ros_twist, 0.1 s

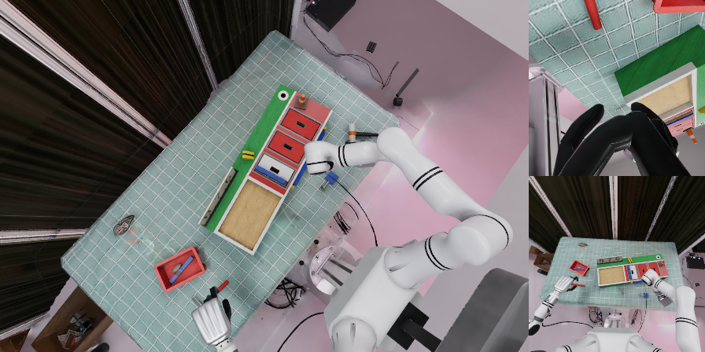R 290 -393 40, 57 -53 -63, -78 -60 -19, 39, tips -24 89 126, -43 119 151, -31 77 82, -45 76 74, -65 69 67. L 322 277 164, 7 -60 -80, 92 -27 29, 28, tips 19 95 117, 46 117 144, 39 79 96, 49 70 65, 58 73 48. Camera 351 26 1123, 10 -11 -99, -77 -63 -1

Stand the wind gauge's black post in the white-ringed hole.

right_twist: {linear: {x: 0.021, y: -0.013, z: -0.037}, angular: {x: 0.00, y: 0.00, z: 0.00}}
right_gripper: {position: 0.035}
right_thumb: {thumb_x: 0.000, thumb_y: 0.000, thumb_z: 0.000}
right_index: {index_x: 0.000, index_y: 0.000, index_z: 0.000}
right_middle: {middle_x: 0.000, middle_y: 0.000, middle_z: 0.000}
right_ring: {ring_x: 0.000, ring_y: 0.000, ring_z: 0.000}
right_little: {little_x: 0.000, little_y: 0.000, little_z: 0.000}
left_twist: {linear: {x: 0.000, y: 0.000, z: 0.000}, angular: {x: 0.00, y: 0.00, z: 0.00}}
left_gripper: {position: 0.034}
left_thumb: {thumb_x: 0.000, thumb_y: 0.000, thumb_z: 0.000}
left_index: {index_x: 0.000, index_y: 0.000, index_z: 0.000}
left_middle: {middle_x: 0.000, middle_y: 0.000, middle_z: 0.000}
left_ring: {ring_x: 0.000, ring_y: 0.000, ring_z: 0.000}
left_little: {little_x: 0.000, little_y: 0.000, little_z: 0.000}
